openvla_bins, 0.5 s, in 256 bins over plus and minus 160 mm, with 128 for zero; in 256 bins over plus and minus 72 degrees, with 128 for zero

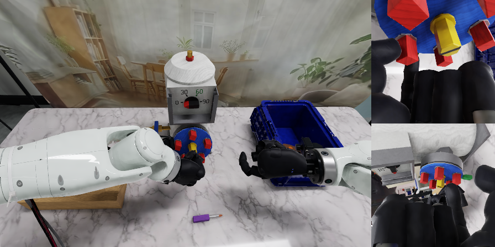R 184 93 524, -28 6 96, 95 19 26, 29, tips -17 -138 197, -6 -169 191, -30 -138 95, -13 -136 83, 2 -128 80. L -8 124 594, -21 -15 97, 89 39 25, 16, tips -27 156 182, -19 168 178, -29 139 86, -18 136 76, 1 130 70. Camera 624, 0 -68 -73

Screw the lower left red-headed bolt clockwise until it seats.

128 128 128 128 128 128 91 128 128 128 128 128 128 128 128 128 128 128 128 128 128 128 121 133 128 124 111 158 71 128 128 128 128 128 128 128 128 128 128 128 128 128 128 128
